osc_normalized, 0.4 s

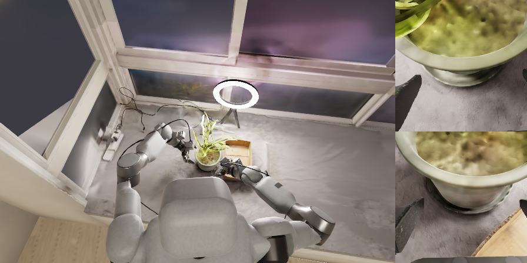R 503 -135 79, 53 47 -71, 66 -75 0, 100. L 573 -10 76, -11 -56 -82, -98 19 1, 100. Camera -95 -1 1406, 54 -2 -84, -5 -100 -1

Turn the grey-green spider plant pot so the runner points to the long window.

[-0.294, -0.252, 0.343, 0.000, -0.003, -0.002, -1.00, 0.044, 0.260, 0.340, 0.000, 0.000, 0.000, -1.00]
